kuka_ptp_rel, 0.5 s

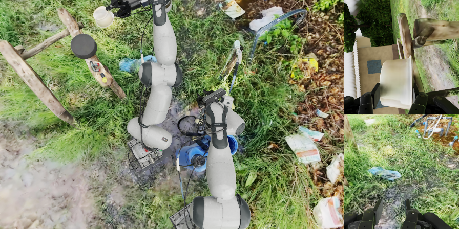R joints 67 6 -14 -118 85 150 -104, 373 327 556, 2 85 -53, 100 -3 -1, 40. L joints 32 41 36 -59 56 75 -3, 151 928 750, -96 20 -18, 16 -10 -98, 54. Camera -28 3 1780, 15 24 -96, 85 -53 0

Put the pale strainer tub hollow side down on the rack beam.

R: PTP_REL {A1 0.06, A2 0.05, A3 -0.05, A4 0.07, A5 -0.01, A6 0.00, A7 0.03}
R: GRIP(40.3)
L: PTP_REL {A1 4.63, A2 -0.94, A3 4.49, A4 -7.34, A5 4.76, A6 10.53, A7 -7.90}
L: GRIP(14.6)
